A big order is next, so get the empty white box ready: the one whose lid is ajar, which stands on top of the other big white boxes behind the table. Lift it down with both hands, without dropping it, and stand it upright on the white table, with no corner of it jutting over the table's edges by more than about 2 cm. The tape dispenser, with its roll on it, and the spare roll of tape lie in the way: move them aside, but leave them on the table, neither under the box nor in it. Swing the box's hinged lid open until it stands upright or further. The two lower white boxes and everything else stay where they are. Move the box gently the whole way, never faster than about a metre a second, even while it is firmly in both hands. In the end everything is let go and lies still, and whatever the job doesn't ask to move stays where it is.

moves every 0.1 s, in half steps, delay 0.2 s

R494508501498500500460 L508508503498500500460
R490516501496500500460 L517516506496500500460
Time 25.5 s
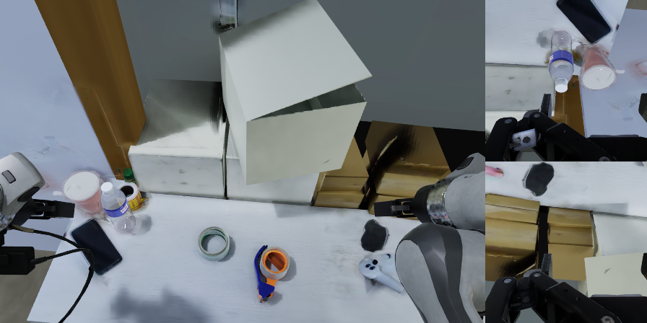C551 R587654339499588547400502494087e576610190 L409657336498590544400498500087e423609188

R476532505494500501460 L536534514494500499460
R468542505492502501468 L546544519492500499469
R476532505494502499477 L534532514494500501478
R479530506494500499486 L532528517496498500487
R472538505492500501495 L540536516494498499500
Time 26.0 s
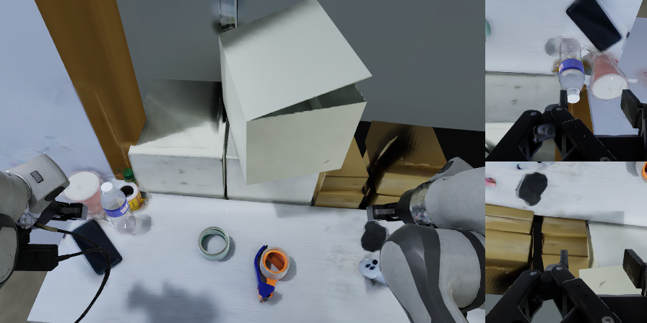C551 R582661340500591542400502495053e576608192 L416664338499592539400498500053e422605192

R464550506490502501500 L552552521490500499500
R467546508492502501500 L551548523490500499500
R468544505492500501500 L549542521492498499500
R466546506490500501500 L551544521492498499500
R467546508490502499500 L551546521492500501500
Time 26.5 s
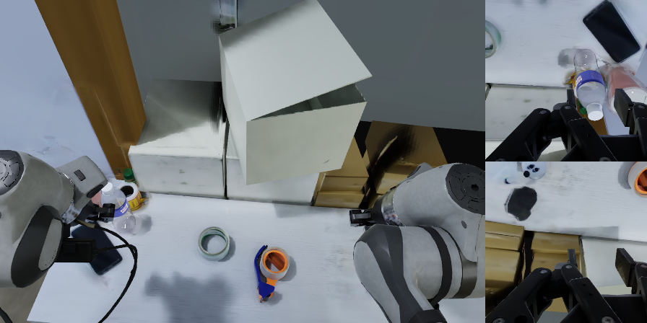C551 R574673340500594534400501495044e577601199 L428676342499595532400499499044e422596204

R467546508490502499500 L549546523492500499500
R466544506492502501500 L549544521492498499500
R466544506492500501500 L549546521492498499500
R466546506492500501500 L551546521492500501500
R467546508490502501500 L551546521490500499500
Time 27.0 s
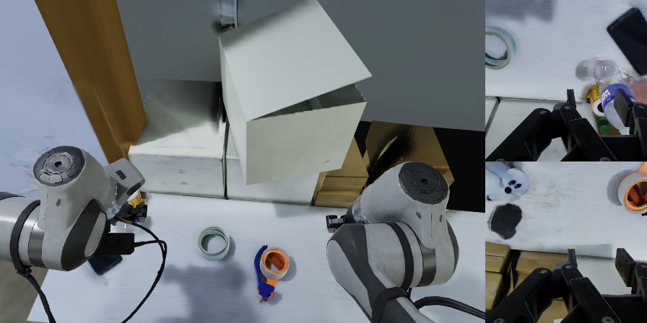C551 R567684341500596526400501496044e577595208 L440687347499597525400499499044e423588218

R467546508490502501500 L551546521490498499500
R467544508490500499500 L551546523492500499500
R466544506492500499500 L551546521492500499500
R467544508492502501500 L548546519492498499500
R466546506490502501500 L551544521492498499500
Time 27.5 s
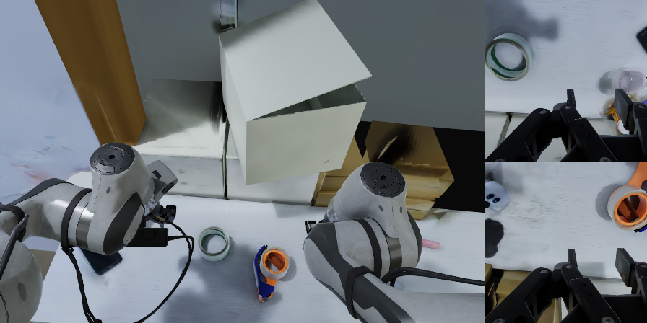C551 R558698342501599516400501496044e575587224 L454701352499599516400500499044e426583240

R467546508490502501500 L551546521492500501500
R465546508490502501500 L549546521490500501500
R464544506492500501500 L549546521490500499500
R468540505492500501500 L544542519492500499500
R480526504 L528526513
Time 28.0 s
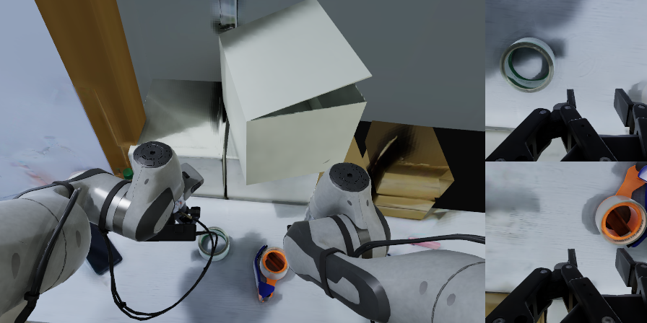C551 R549710343500600507400500497044e573583239 L467713356500600507400500499044e430583258

R485520506496500500500 L523520512498500500500
R484520504496500498500 L523520508496500500500
R480522504494502499500 L525524509
R487518505 L519520510496498500500
R490512503 L513512507
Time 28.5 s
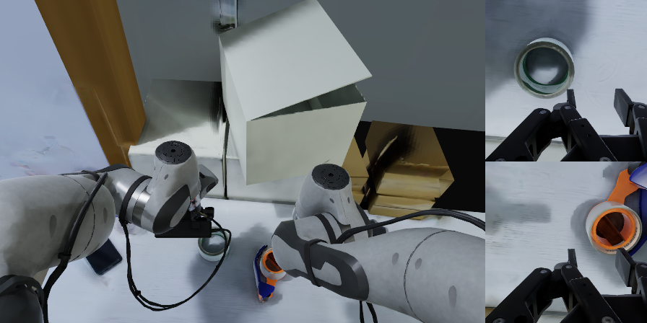C551 R544717344500600502400500498044e571582249 L474720359500600503400500499044e432585269

R492510501498500500500 L513510505
R492512501 L513510505498500500500
R492510503 L513510505
R492510503498500500500 L511512505496500500500
R492510501 L511510505
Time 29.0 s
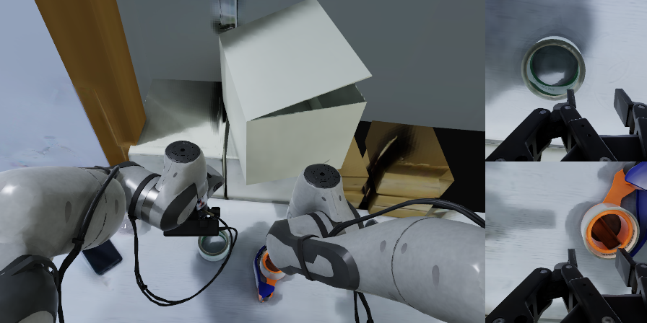C551 R543719344500600501400500498044e570582254 L477723360500600501400500498044e433587274

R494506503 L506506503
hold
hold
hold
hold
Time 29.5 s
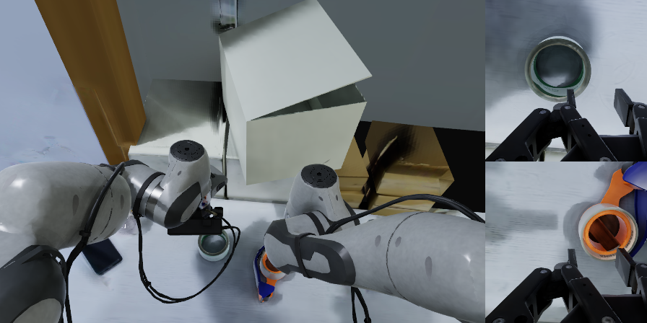C551 R542721345500600500400500498044e570583257 L478724361500600500400500498044e433588277

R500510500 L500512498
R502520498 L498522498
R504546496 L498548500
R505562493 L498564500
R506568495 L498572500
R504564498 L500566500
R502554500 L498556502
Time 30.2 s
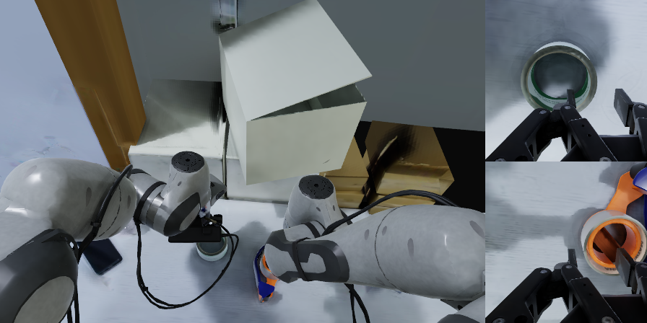C551 R542731343500600500400500498044e569584264 L478734360500600500400500498044e434591283

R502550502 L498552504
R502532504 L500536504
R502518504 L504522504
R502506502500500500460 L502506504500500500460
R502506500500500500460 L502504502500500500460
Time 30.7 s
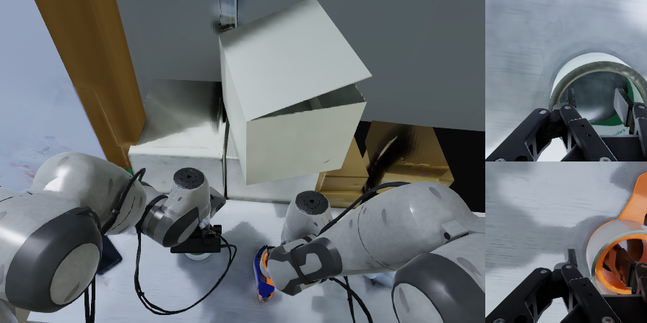C551 R543743343500600500400500498044e568587278 L477747359500600500400500498044e436596292

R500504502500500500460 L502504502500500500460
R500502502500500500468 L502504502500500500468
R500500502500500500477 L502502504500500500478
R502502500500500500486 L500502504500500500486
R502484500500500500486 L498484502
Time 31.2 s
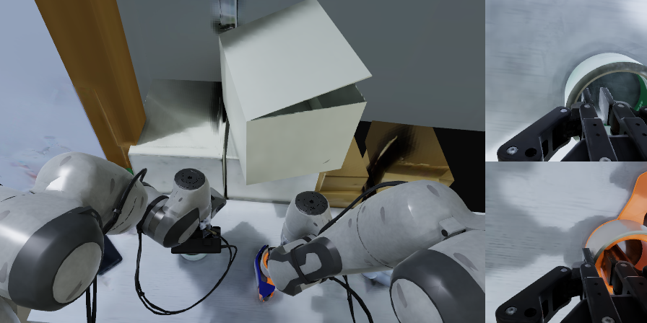C551 R543743343500600500400500498014e568587277 L477748360500600500400500498004e436596292

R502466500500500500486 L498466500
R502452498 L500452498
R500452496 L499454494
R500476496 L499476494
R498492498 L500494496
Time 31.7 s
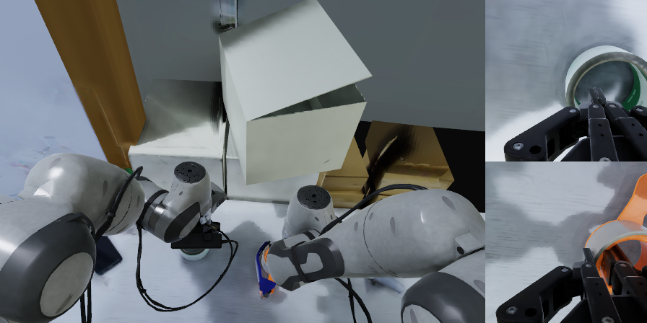C551 R543736343500600500400500498013e568585272 L477740360500600500400500498001e436594289

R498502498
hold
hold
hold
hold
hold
